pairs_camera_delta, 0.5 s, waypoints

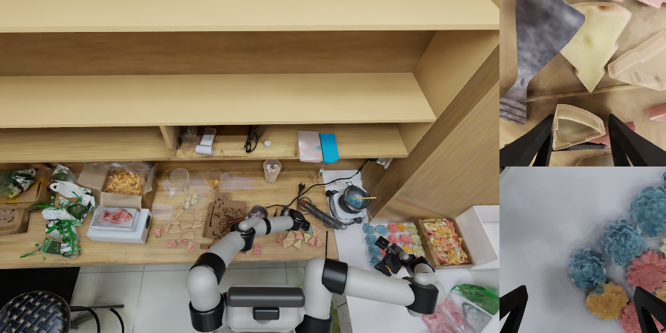R 579 410 1252, -25 33 91, 71 -58 41, 89. L 159 284 1413, -21 48 85, -32 79 -53, 45. Camera 1346, 1 -55 -83

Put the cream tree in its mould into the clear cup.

R: position x=+0 y=+0 z=+0 | L: position x=-1 y=-13 z=-14 rotation rx=+0.5 ry=+0.3 rz=+0.0 grip=-6
